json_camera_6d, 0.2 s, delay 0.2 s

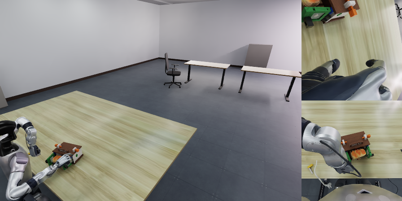R -605 438 1217, 16 26 95, 54 -83 14, 41, tips -2 69 136, 0 124 134, -12 81 87, -26 81 86, -39 85 77. L -925 432 1353, 14 38 91, -19 92 -36, 0, tips 6 88 128, 3 104 129, 12 82 88, 27 82 88, 40 85 79. Camera 1109, 0 -91 -41
{"right": {"position": [-0.605, 0.438, 1.217], "rotation": [-0.827, -0.492, 0.273, 0.540, -0.830, 0.138], "gripper": 0.041, "thumb": [-0.002, 0.069, 0.136], "index": [0.000, 0.124, 0.134], "middle": [-0.012, 0.081, 0.087], "ring": [-0.026, 0.081, 0.086], "little": [-0.039, 0.085, 0.077]}, "left": {"position": [-0.925, 0.432, 1.353], "rotation": [0.972, 0.122, -0.199, -0.188, 0.915, -0.357], "gripper": 0.000, "thumb": [0.006, 0.088, 0.128], "index": [0.003, 0.104, 0.129], "middle": [0.012, 0.082, 0.088], "ring": [0.027, 0.082, 0.088], "little": [0.040, 0.085, 0.079]}}

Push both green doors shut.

{"right": {"position": [-0.605, 0.438, 1.217], "rotation": [-0.826, -0.493, 0.273, 0.541, -0.830, 0.138], "gripper": 0.044, "thumb": [-0.002, 0.069, 0.136], "index": [0.000, 0.123, 0.134], "middle": [-0.011, 0.081, 0.086], "ring": [-0.026, 0.081, 0.086], "little": [-0.039, 0.085, 0.077]}, "left": {"position": [-0.928, 0.459, 1.365], "rotation": [0.931, 0.141, -0.338, -0.180, 0.980, -0.089], "gripper": 0.000, "thumb": [0.005, 0.088, 0.128], "index": [0.003, 0.103, 0.129], "middle": [0.012, 0.082, 0.088], "ring": [0.027, 0.082, 0.088], "little": [0.040, 0.086, 0.079]}}
